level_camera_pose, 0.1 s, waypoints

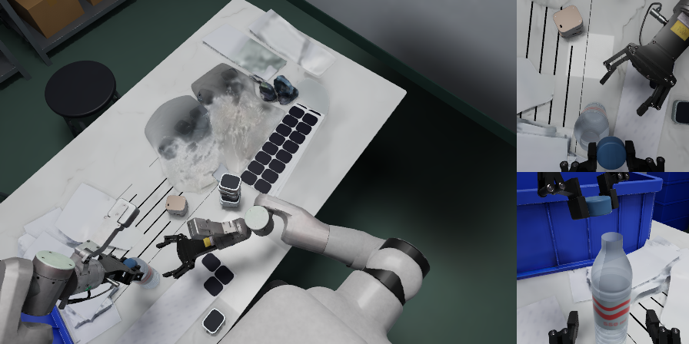R -231 938 197, -92 21 -32, -33 0 94, 69. L -287 834 160, 17 94 29, 88 -1 -48, 30. Camera 1103, 0 91 42, 100 0 0
R442734299408521468467500594069 L428709290517594529588499452030

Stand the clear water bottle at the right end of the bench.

R442734299407521468467499595070 L421711290508598519592500461000
